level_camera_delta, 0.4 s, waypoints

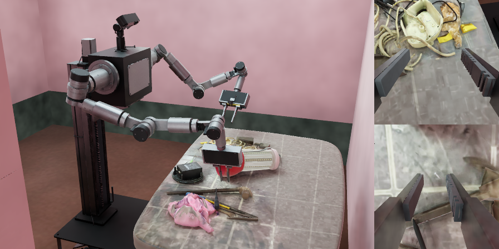R 165 813 1536, 14 96 25, 94 -5 -33, 24. L 226 744 2116, -34 74 -59, -87 0 50, 54. Camera 862, 0 34 94, 100 0 0

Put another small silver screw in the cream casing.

R507537507503500499499 L498501498500500500501
